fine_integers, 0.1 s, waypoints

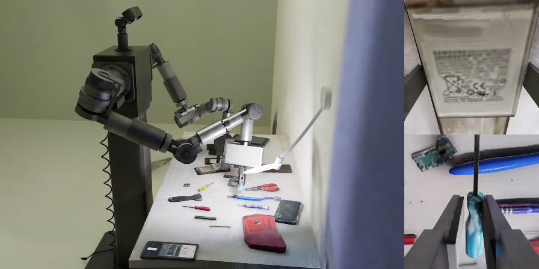R 517 -187 82, -5 -22 -97, 98 -20 -1, 11. L 411 106 28, -13 -6 -99, 36 -93 1, 63. Camera 511 -1777 869, -9 93 -34, 100 10 0
51736,-18708,8169,23145,18884,-2781,1081,41105,10564,2782,30489,5669,-2093,6297

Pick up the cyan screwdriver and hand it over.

51742,-18751,8121,23020,18978,-2808,0,41032,10585,2346,30578,5526,-2178,7559
